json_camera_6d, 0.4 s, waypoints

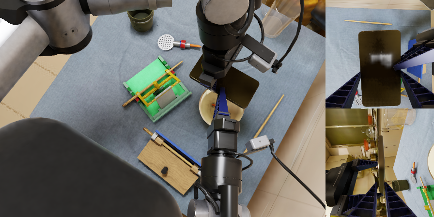R 142 -38 691, 15 -94 31, -3 31 95, 17. L 145 -77 696, 23 46 85, -53 80 -29, 83. Camera 904, 0 -17 -99
{"right": {"position": [0.142, -0.038, 0.691], "rotation": [0.988, 0.154, -0.023, -0.026, 0.310, 0.950], "gripper": 0.017}, "left": {"position": [0.145, -0.077, 0.696], "rotation": [0.814, 0.388, -0.433, -0.533, 0.796, -0.288], "gripper": 0.083}}

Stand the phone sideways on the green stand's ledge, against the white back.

{"right": {"position": [0.143, -0.038, 0.692], "rotation": [0.988, 0.154, -0.022, -0.026, 0.308, 0.951], "gripper": 0.000}, "left": {"position": [0.145, -0.077, 0.696], "rotation": [0.814, 0.388, -0.433, -0.532, 0.796, -0.288], "gripper": 0.048}}
